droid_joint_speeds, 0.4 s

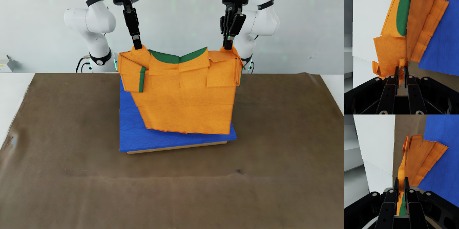R joints -9 -28 32 -113 14 128 102, 498 -119 469, 59 21 -78, -78 -9 -61, 11. L joints -22 -27 -13 -116 9 125 50, 477 151 452, 59 -9 -80, -81 -12 -58, 12. Camera 1036 -40 884, -57 3 -82, 2 100 2

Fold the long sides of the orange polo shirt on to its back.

[-0.14, 0.38, 0.15, 0.54, -0.29, 0.03, 0.11, 1.00, 0.09, 0.28, 0.01, 0.45, 0.12, 0.05, 0.11, 1.00]
